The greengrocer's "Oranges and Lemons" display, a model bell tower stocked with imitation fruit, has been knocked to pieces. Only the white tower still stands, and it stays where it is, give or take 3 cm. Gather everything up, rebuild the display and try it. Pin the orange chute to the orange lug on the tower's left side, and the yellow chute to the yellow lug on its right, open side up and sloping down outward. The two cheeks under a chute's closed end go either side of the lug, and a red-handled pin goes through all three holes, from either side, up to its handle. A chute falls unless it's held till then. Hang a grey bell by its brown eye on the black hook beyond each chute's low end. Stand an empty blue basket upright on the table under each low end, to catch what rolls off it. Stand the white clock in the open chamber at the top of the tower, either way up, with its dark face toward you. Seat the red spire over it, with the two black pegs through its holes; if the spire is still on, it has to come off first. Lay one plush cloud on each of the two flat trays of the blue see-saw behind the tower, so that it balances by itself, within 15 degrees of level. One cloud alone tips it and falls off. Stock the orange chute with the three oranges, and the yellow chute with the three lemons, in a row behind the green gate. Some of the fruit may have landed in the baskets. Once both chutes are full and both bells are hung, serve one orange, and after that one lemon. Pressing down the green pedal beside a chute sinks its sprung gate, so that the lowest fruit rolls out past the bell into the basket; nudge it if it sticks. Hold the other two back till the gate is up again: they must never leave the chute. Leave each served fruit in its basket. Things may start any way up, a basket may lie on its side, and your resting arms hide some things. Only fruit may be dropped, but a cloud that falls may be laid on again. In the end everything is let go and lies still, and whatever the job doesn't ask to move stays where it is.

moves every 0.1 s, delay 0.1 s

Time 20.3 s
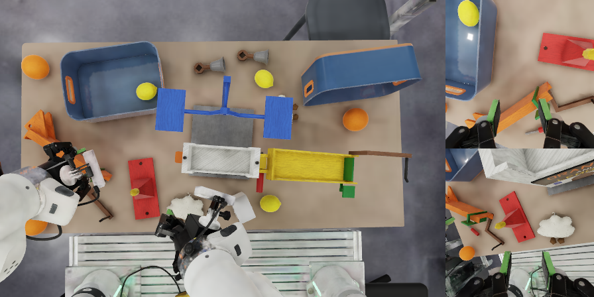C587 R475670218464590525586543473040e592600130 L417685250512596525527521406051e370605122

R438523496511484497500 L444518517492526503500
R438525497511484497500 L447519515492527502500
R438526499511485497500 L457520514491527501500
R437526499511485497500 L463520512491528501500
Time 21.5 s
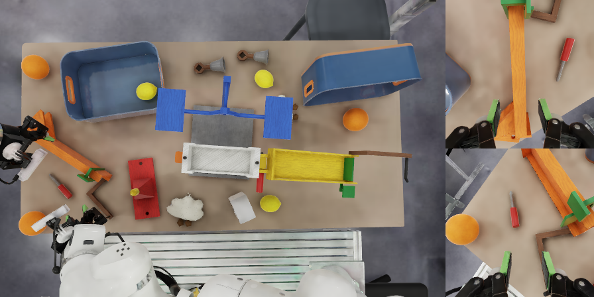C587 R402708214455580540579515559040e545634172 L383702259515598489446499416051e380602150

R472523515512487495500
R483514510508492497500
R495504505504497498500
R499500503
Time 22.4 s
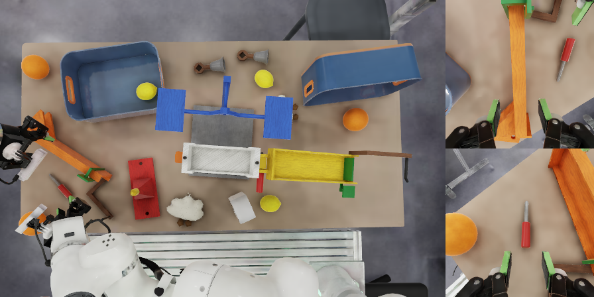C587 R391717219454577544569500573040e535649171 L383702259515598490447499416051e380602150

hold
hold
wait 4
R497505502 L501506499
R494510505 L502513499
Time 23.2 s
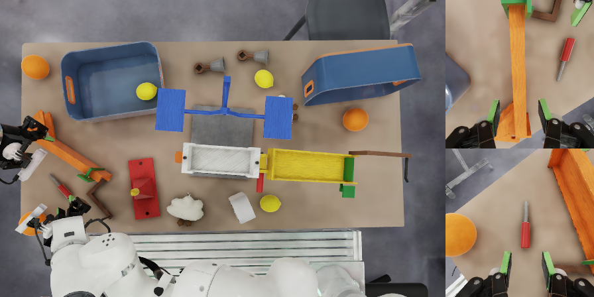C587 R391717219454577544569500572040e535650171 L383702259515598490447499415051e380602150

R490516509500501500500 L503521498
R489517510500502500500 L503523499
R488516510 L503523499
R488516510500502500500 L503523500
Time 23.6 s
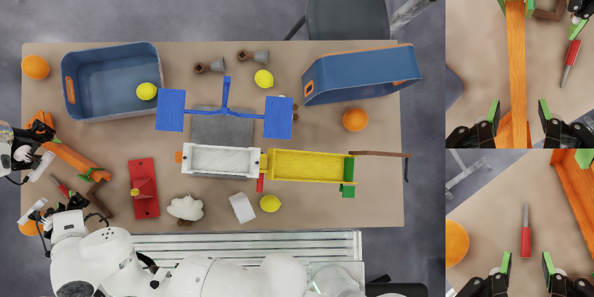C587 R387723222454577545570500571040e531659171 L384710258515598490447499415051e382602152

R491512509 L503518500
R493509506 L502512500
R497502502501501500460 L500504500500500499460
R500499502500501500460 L499501501500500499460
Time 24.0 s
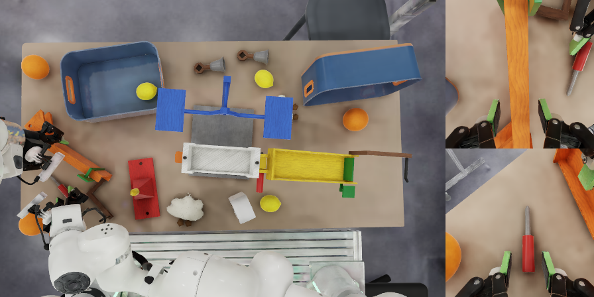C587 R384729225455577545571500570038e528671168 L385717257515598490447499416049e386602154

R500499501500500500463 L500499501500500500460
R501499501500500500472 L500499501500500500462
R501500501500500500481 L500499501500500500471
R501500500500500500484 L499499500500500500477
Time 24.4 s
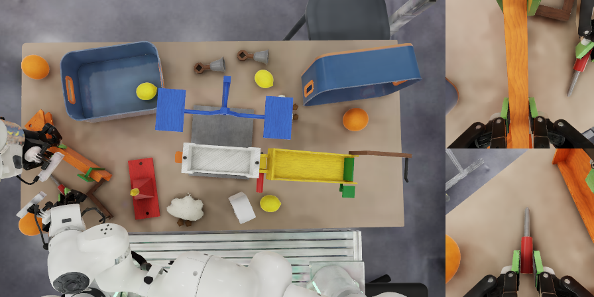C587 R384728225455577546571500570016e527672168 L385717257516598490447500415023e385603155

R500500501500500500484 L500499500500500500477
R500500500500500500484 L500499500500500500477
hold
hold
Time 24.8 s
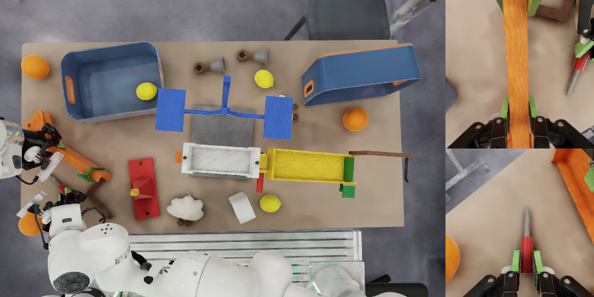C587 R384728225455577546571500570015e528671168 L385717257516598490447500415023e385603155

hold
R504492492
R508484484
R518469475499504502490
R525462472499509504490
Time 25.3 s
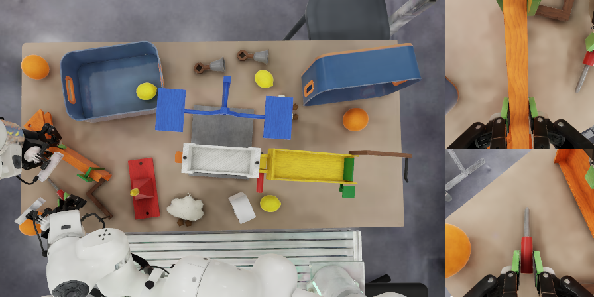C587 R386724221455577546572501569015e530661168 L385717257516598490447500415023e385602155

R538459476499514507490
R546458482498518508490
R556460493498519509490
R558462496498517509490
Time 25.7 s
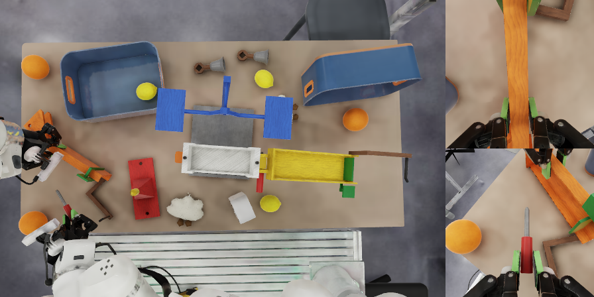C587 R401706212458574553585511552015e542634164 L385717257516598490447500415023e385602154

R561468499499516509490 L500489500
R563471501498515510490 L500478500
R564474501499515510490 L500469499497509506490
R565476501499515510490 L501468498496517510490
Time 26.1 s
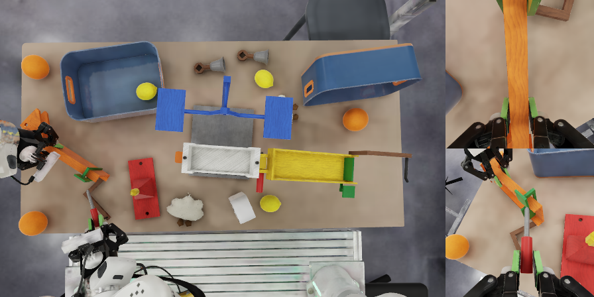C587 R425692212462569561592524530015e560613155 L385711257514598489444499417023e387602153

R566479501499516511490 L502469496495522514490
R566482500499516511490 L502472495495524514490
R568485502499516512490 L502473493496524514490
R567487503500517514490 L504473493497525515490
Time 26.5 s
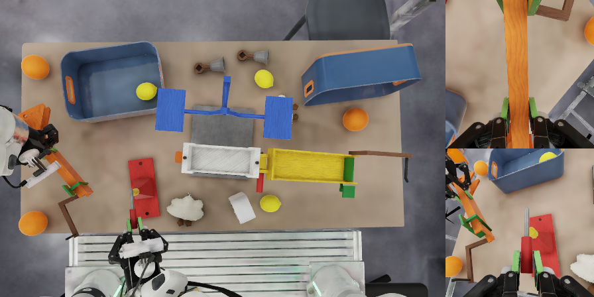C587 R452683213467565569592539507015e580602144 L386699256490598480422480440023e388602152

R558492512500511510490 L507473493499525515490
R548497518500505505490 L507474494501525514490
R527499521 L511474496503525514490
R513499517 L513473497504525514490
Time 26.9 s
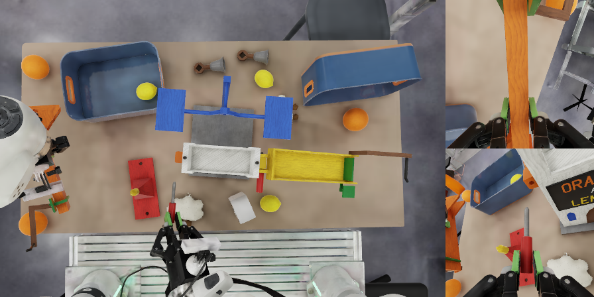C587 R474680218470561573587550494015e595599135 L390688253464592488412462472023e383602149

R502500507 L516475498505525514490
R500500503 L518477499506525514490
L520480500508525514490
L521482500509525513490
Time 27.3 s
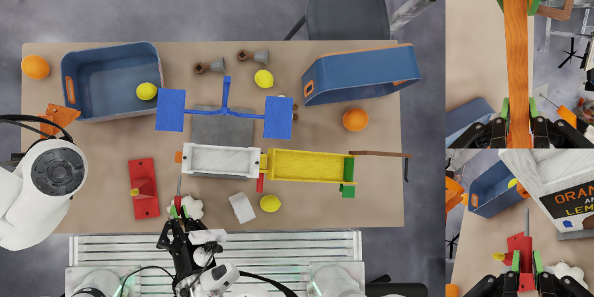C587 R476680221469561573587550495015e596599135 L398678253445583510417444502023e376602143

L523485501510525512490
L525488502511525512490
L526491502513525511490
L529493501514524511490
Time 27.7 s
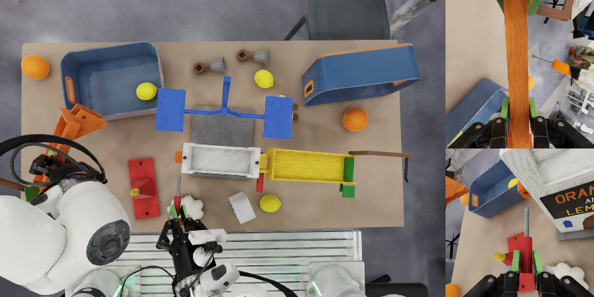C587 R476680221469561573586550495015e596599135 L409672253440568542434428521023e369604138

L529496501515524510490
L530497501516524509490
L533501500517524508490
L533501499517524508490
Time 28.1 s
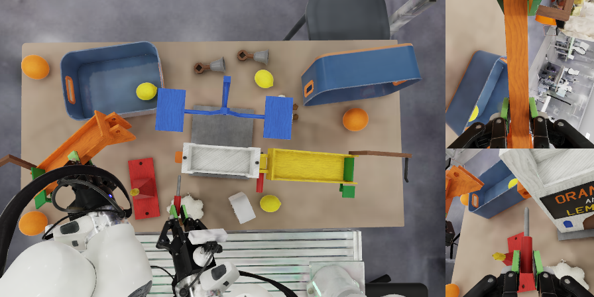C587 R476680221469561573586550494015e596599135 L422671253451548573454415525023e364607133

L532505498518524507490e489506493
L531507497519523506490
L526510497518522505490
L524512498518521505490
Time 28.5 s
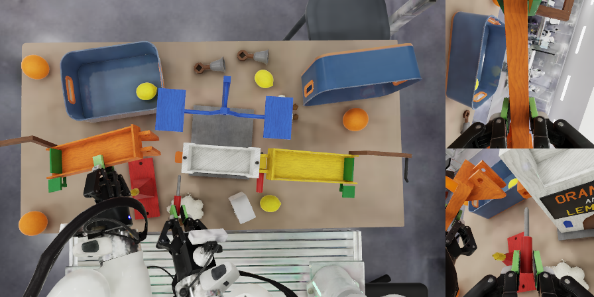C587 R476680221469561573586550494015e596599135 L435673252474522594472405514023e361608130

L516510500513516503490
L511508499508511501490
L506500500503505500490
L504499500e504499497
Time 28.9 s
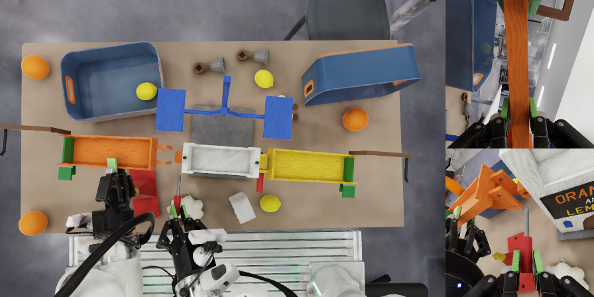C587 R476680221469561573586550494015e596599135 L440677252492505600478402504023e363607130

L502500499e504498497
L503500499
L503499499
L503499499
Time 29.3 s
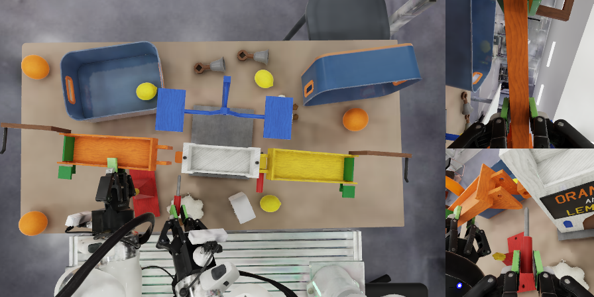C587 R476680221469561573586550494016e596599135 L440677252493505600479402503023e364607129

L502499499
hold
hold
hold
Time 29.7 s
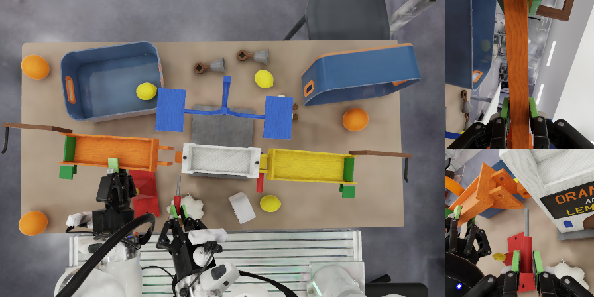C587 R476680221469561573586550494016e596599135 L441677252493505600478403504023e364607129

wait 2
R500500503 L503502499
R500499507 L505504498500499500490
R500499509 L508506498
R500500509501499500490 L509506500
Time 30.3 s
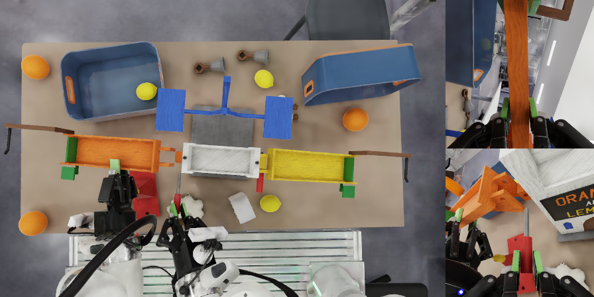C587 R476680223469561573586550494015e596599136 L442677251493505600478403504023e364607130

R501500504 L510506501
R501500502 L509506501
L510507499e522492506
L511507500e524492506
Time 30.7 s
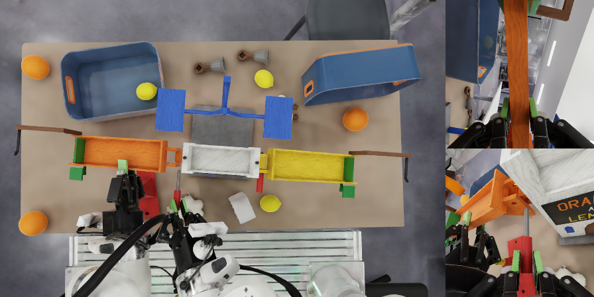C587 R476680224469561573587550495015e595599137 L446680251493505600478403504023e370604133

L510507500
L508506500
L504503500
hold
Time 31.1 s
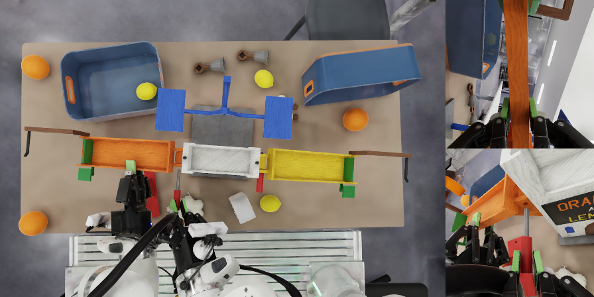C587 R476680224469561573587550495015e595599137 L449682250493505600478402504023e376602135

hold
hold
hold
hold
hold
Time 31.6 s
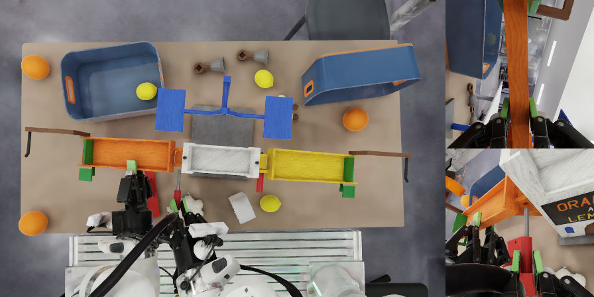C587 R476680224469561573587550495015e595599136 L450682251493505600478403503023e377602135

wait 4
R500500501
R500500504
R500500507
R500500509
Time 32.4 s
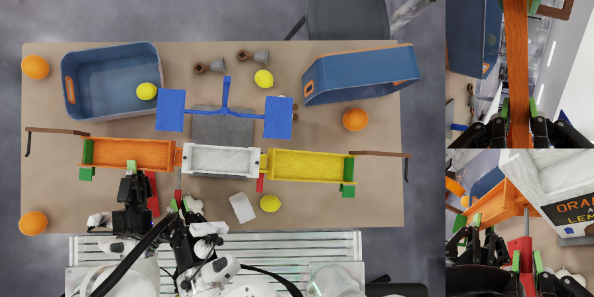C587 R477680225469560573586550495015e595599137 L450682251493505600478403503023e377602136

R499501510
R499500509
R499500509
R500500505
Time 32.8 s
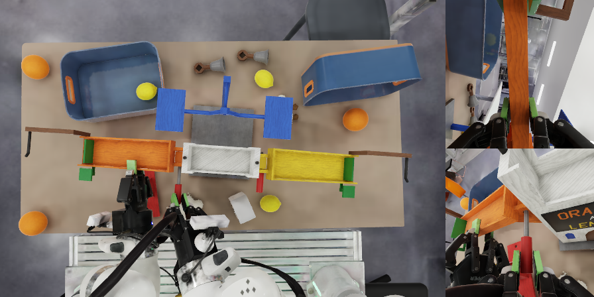C587 R477680229469560573586550495015e594599138 L450682251493505600478403503023e377602136

R499501502
hold
hold
R499500506
R500500511
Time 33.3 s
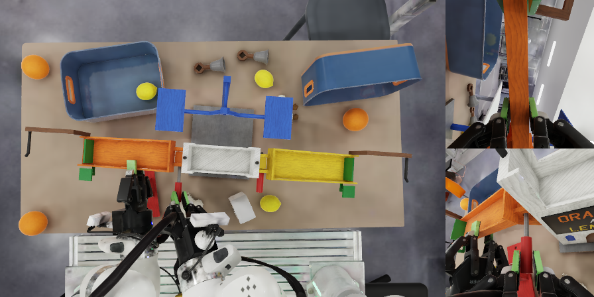C587 R477680230469560573586550495015e594599138 L450682251493505600478403503023e377602136

R500500516
R500500516
R500500515
R500500515
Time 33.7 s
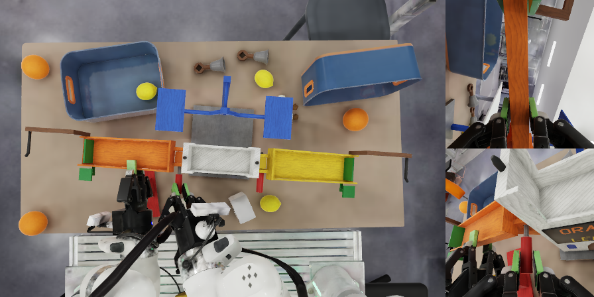C587 R477680235469561573586550495015e592599140 L449682251493505600478403503023e377602136

R500500514
R500500513
R500500508
R500500504
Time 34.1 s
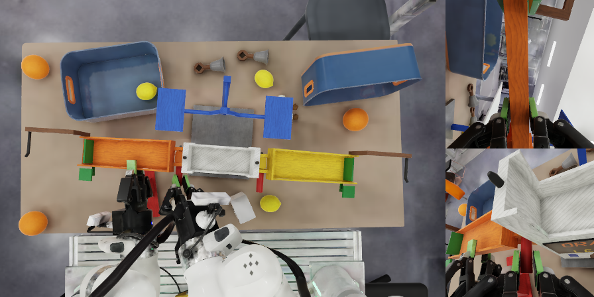C587 R477680239469561573586550495015e591599142 L449683251493505600478403503023e377602136

R500499504
R500499504
R500499504
R500499504
R500499504
R500499504
R500499504
R500499504
R500499504
R500499504
R500499504
R500499504500501500518 L500500500500500501524
R500499504500501500518 L500499500500500501523
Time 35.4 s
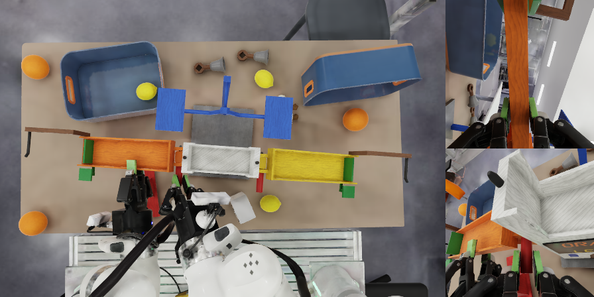C587 R477680239469561573586550495015e591599143 L449682251493505600478402503023e377602135

R500499504500500500518 L500500500500500500523
R499501500500499500511 L499501500500500500522
L499502500500500500514
L499503500500500500505
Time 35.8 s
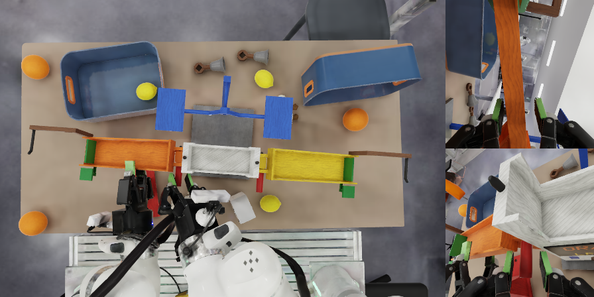C587 R477680240469561573586550496034e591600143 L450682251493504600478402503044e377602135

L499502500
hold
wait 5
R503494492
R506488485
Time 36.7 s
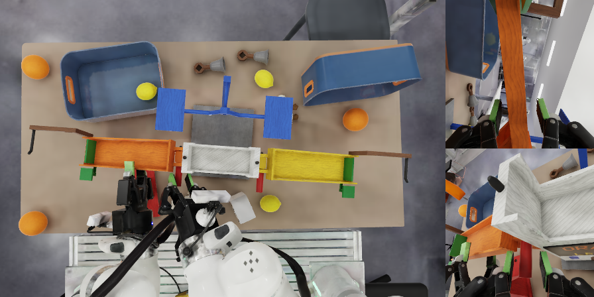C587 R478680240468560573586550496034e592599142 L450682251493505600478402503046e377602135

R513480472497503501500 L500500490
R517477466493505502500 L501499480
R526477456486510505540 L499497467500496498500
R533478451480514508540 L496495463500492495500
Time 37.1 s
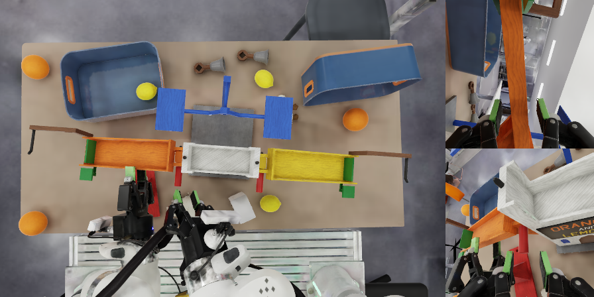C587 R483671229470564571584553487035e601599133 L450682246493504600477403503046e376602135

R542488453477516507537 L491492463500483490528
R545495458477517507528 L487490464501477486528e518495499
R549509470478518506520 L483487465501475484525e520494497
R550515476479518506512 L480486466501476483516
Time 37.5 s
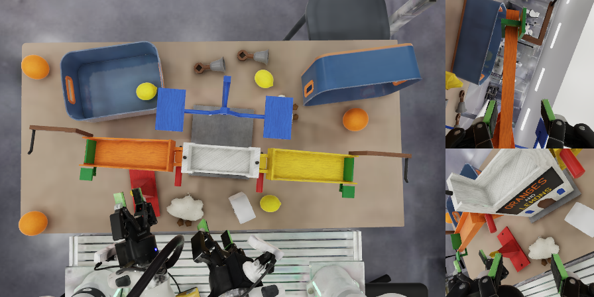C587 R501667211478581554569552450066e619602122 L445678231469506595462408493062e376602133

R552524487480519504500 L472483468501475483508
R550529494480520503500 L471481469502476483500
R547538506481521502500 L471481472503476483500
R544542512481522501500 L469482475503477482500
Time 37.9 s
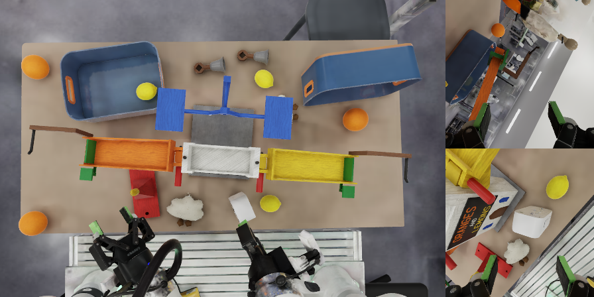C587 R523678207487593534546536419074e628605118 L434671219440514579445421473074e378602132

R537549516482522500500 L471483479502477482500
R530551518483522498500 L473485482502477482500
R518550517485520497500 L477490488503477482500
R511547514487518497500 L480492492503477481500
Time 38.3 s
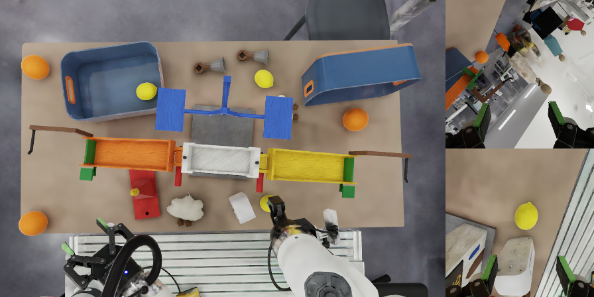C587 R539698213497599511516512402074e622602122 L422664212423529556440439449074e375603130

R503531509492512499500 L482495498503477481500
R502519506495507499500 L485495502502478481500
R500505502498503500500 L490499510502478481500
L494501515502478481500e513496500
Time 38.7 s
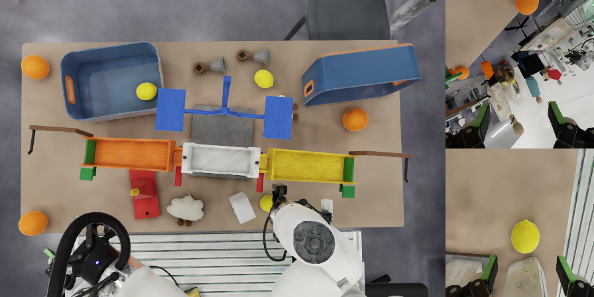C587 R541710216500600501500501400074e612599131 L414662212419549532447459426074e375603129

R498499501 L499505523501478481500e520494505
L501506527501478480500
L506509534501478480500
L509510538500478480500
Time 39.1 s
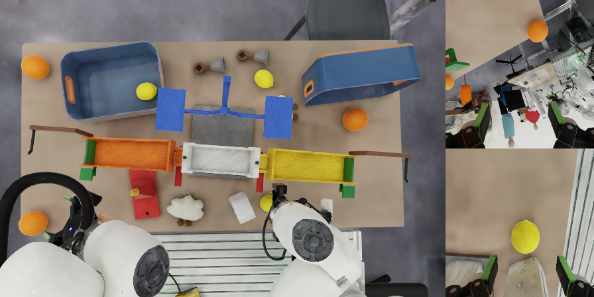C587 R541710216500600500500500400074e611599131 L413664222429570508465475410074e382601132

L515514544500479480500
L518515548499479479500
L521517552499479479500
L523518555498479479500
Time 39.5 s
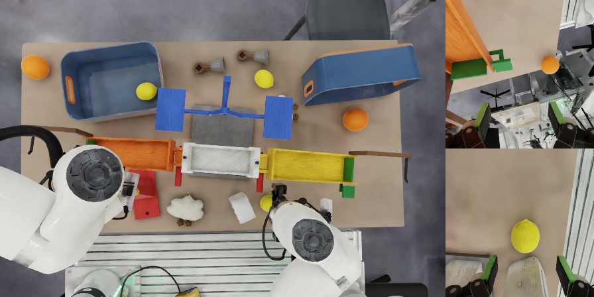C587 R541710216500600500500500400074e611599131 L417670241453587489490483402074e395600144

L526520558498480479500
L527521559497481478500
L527521559497483479500
L528522558498485481500
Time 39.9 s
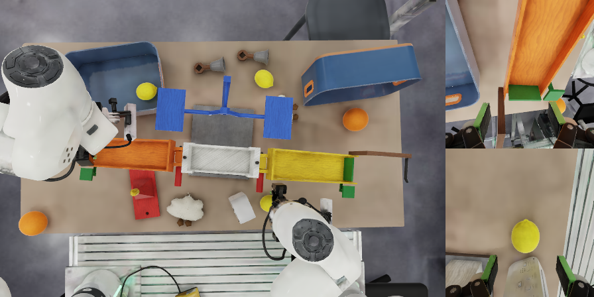C587 R541710216500600500500500400074e611599131 L426679265486596478515480403074e411606164

L530523557498490486500
L529524556499494490500
L528528555499498496500
L528530552
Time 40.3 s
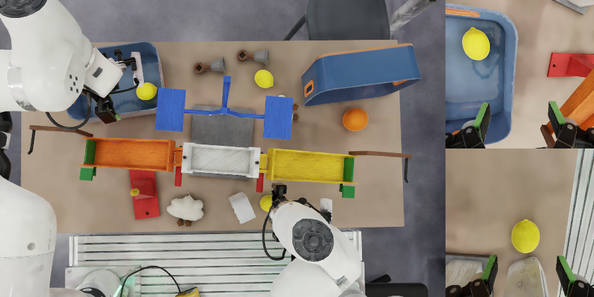C587 R541710216500600500500500400074e611599131 L436691288505597475525475407074e420622187

L525531541
L522531533
L515521519
L511512510
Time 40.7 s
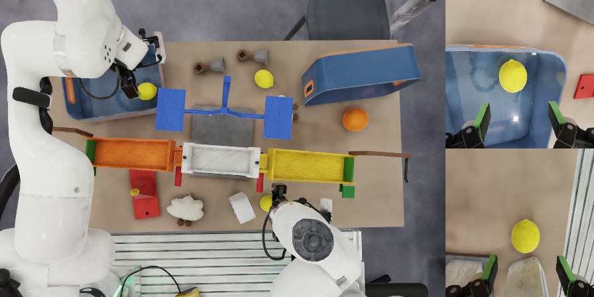C587 R541710216500600500500500400074e611599131 L444706304505597475525474407074e421645205

L506501502
L504497500
L503497500
L503497500
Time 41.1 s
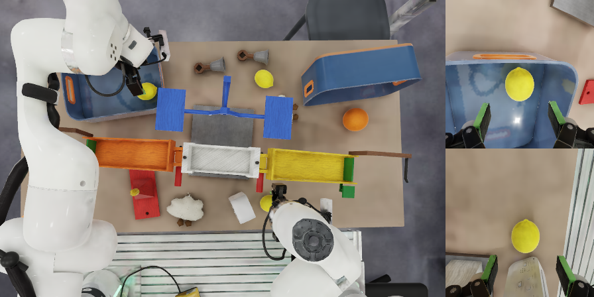C587 R541710216500600500500500400074e611599131 L445709306505597475525474407074e420650208

L503497500
L502498500
hold
hold
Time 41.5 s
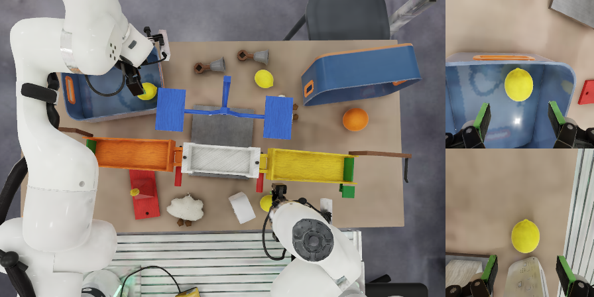C587 R541710216500600500500500400074e611599131 L446708306506597475525474407074e421650207

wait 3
R502508501 L501508498
R504516501 L501515496
R503525501 L501523494
R501526501 L500523492
R500526500 L500524492
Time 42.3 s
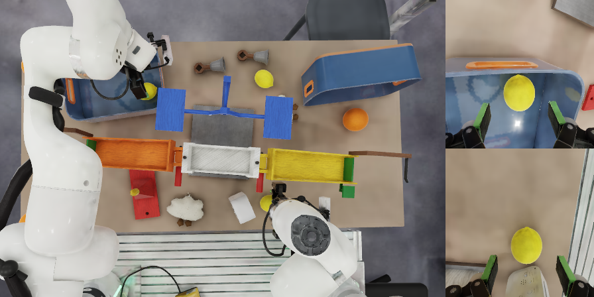C587 R542717217500600500500500400074e609599134 L447715304506596474524474407074e423646205

R500526500 L500525493
R500521500 L499520494
R500516501 L499515495
R500506501500500500460 L499505497501500500460
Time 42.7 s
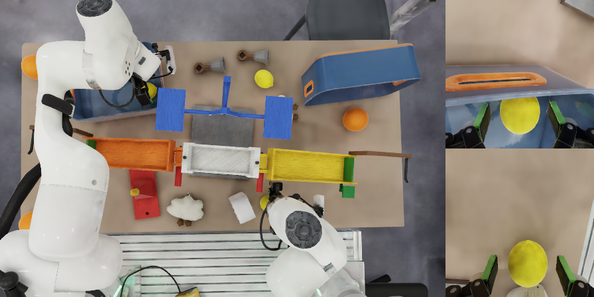C587 R542727217500600500500500400074e604598138 L447724302506596474525474407074e426643202

R500501500500500500460 L499501499501500500460
R500499500500500501460 L499499499500500500460
R500500499500500500460 L499500499500500500460
R501500499500500500460 L499500499500500500460
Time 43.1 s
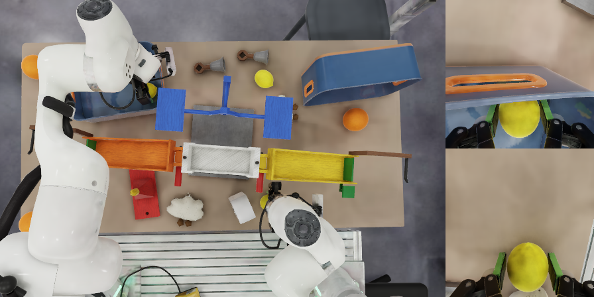C587 R542728217500600500500500400051e603598139 L447725301507597475525474407051e426642201

R500500499500500500460 L499501500500500500460
R500500499500500500460 L499501500500500500460
R500500499500500500460 L499501500500500501460
R501489498 L499489501
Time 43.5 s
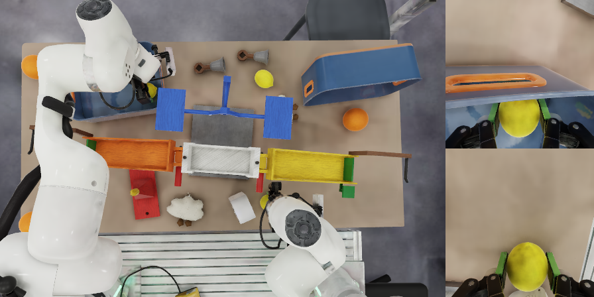C587 R542728217500600500500500400048e604599138 L447725301507597475525474407048e426642201

R501479498500498500490 L499478503
R506457490501489502490 L498458504502498501490
R510445483500481504490 L496448505503495502490
R517440477500480504490 L494438501508490504490
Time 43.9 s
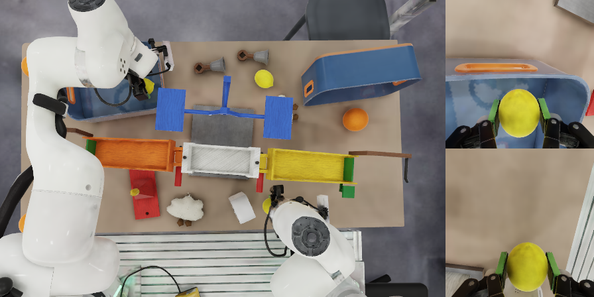C587 R543717214499600501511501401048e611600131 L447714303506597477527476407048e425639200

R519443477500481504490 L494435500511486506490
R521447480501482503490 L496434494513485505490
R523445482501482503490 L497436491512485505490
R527444488502481503490 L498439489512485504490
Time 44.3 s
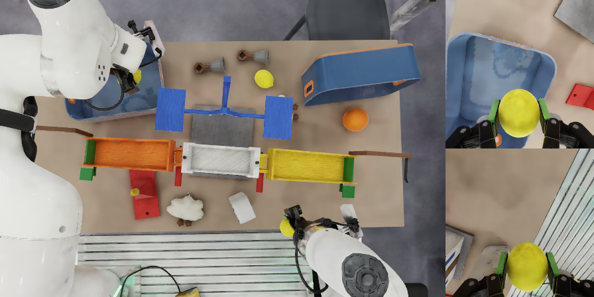C587 R551693205493600501538503408048e630607114 L444687303502600494546493411048e424626189

R528444493502480504490 L501437487512486503490
R531447504502478504490 L506436484513486502490
R532449512502476504490 L507437482513485502490
R531460530503475504490 L513441479513485501490
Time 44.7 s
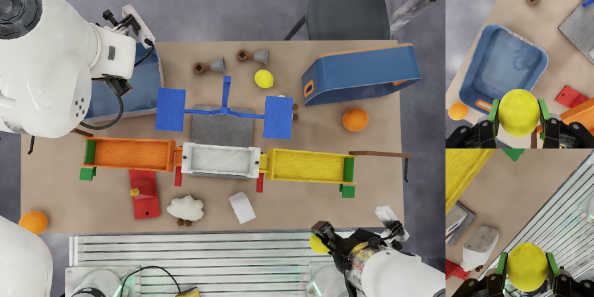C587 R563671204487599501564510424048e641614108 L446660297498599512564511424048e421613175

R529468541504474504490 L517442477514484501490
R523487554505474504490 L523446475515484500490
R518497558504475504490 L528449472515484499490
R510516558505476504490 L536457470516484498490
